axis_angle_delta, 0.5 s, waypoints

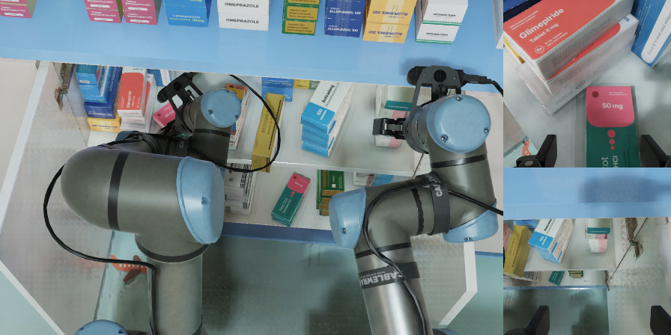R 372 -292 791, 50 0 -87, -1 -100 0, 87. L 572 182 428, 38 43 -82, 75 -66 0, 74. Camera -280 -70 1839, 47 4 -88, 9 -100 0

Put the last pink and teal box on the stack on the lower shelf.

left position: 1.6 0.1 -1.2; rotation: -0.59 0.21 -0.78 0.6; gripper: 7.4
